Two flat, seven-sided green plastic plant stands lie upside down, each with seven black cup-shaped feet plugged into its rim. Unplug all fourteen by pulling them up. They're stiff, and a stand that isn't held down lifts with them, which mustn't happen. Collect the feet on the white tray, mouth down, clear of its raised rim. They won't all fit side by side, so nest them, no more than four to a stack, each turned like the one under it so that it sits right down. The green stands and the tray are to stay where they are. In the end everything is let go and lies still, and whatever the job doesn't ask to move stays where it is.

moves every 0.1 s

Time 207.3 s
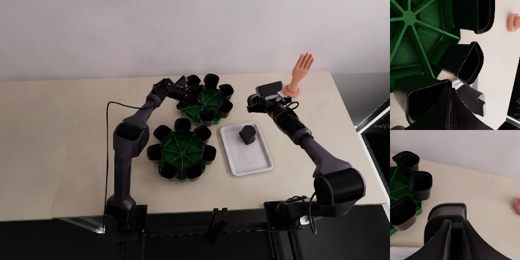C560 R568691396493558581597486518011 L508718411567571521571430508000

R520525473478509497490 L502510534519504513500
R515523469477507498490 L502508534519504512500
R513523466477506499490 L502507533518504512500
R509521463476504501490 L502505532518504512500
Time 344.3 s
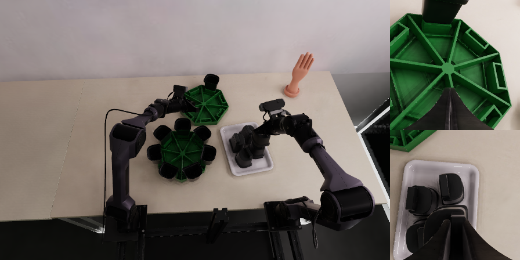C560 R569702368488588546596499527011 L498731420561560553578470444000

R503501498 L501499502
R503501498 L501499502
R503500498
R503500498
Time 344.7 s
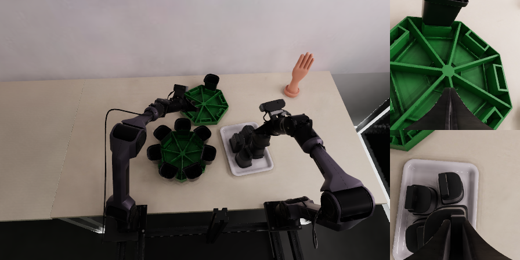C560 R570702368488588546596499526011 L498731420560559553578471444000

R502500499
hold
hold
hold
R499503500499499501490
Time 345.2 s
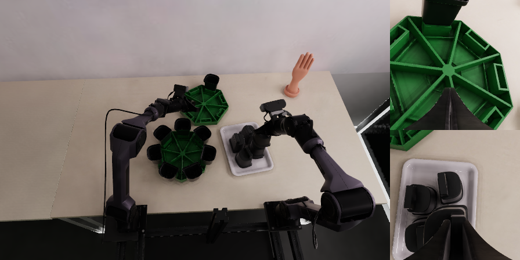C560 R570703368488588546597499526011 L498731420560560553578472443000

R499506501
R499516502499499502490
R498524503
R498530504
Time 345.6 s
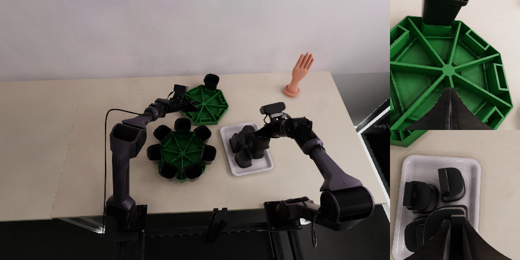C560 R570707367486588545597502526011 L498731420560560553578472443000

R499530504
R499521505
R499517505
R499516505
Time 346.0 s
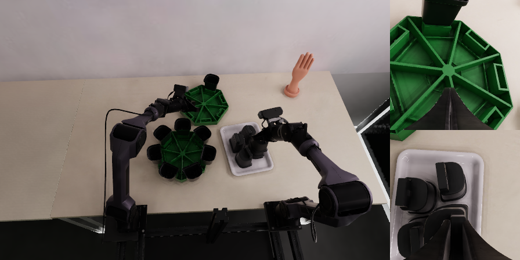C560 R570714367486588545597502526011 L498731420560560553578472443000

R499516504
R499515504
R499513504
R499512504
